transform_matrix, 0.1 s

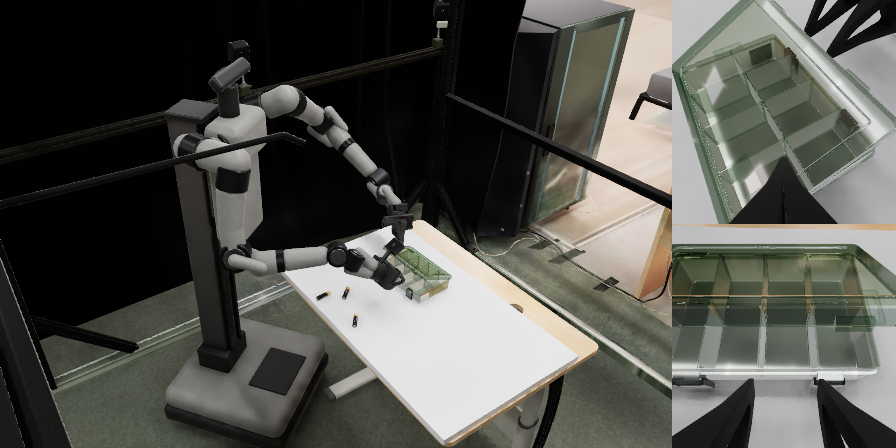R 511 5 72, 45 66 -60, 82 -57 0, 39. L 483 159 85, 40 -76 -50, -90 -44 -5, 0. Camera 839 -1451 1282, -28 78 -56, 94 34 0
right matrix: 0.343 0.822 0.454 0.511 0.494 -0.569 0.657 0.005 0.799 -0.001 -0.602 0.072; gripper: 0.039
left matrix: 0.186 -0.895 0.405 0.483 -0.472 -0.443 -0.763 0.159 0.862 -0.049 -0.505 0.085; gripper: 0.000

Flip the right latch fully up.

right matrix: 0.292 0.823 0.488 0.517 0.426 -0.569 0.703 -0.030 0.856 0.002 -0.517 0.050; gripper: 0.046
left matrix: 0.233 -0.888 0.396 0.480 -0.444 -0.459 -0.769 0.154 0.865 0.004 -0.501 0.074
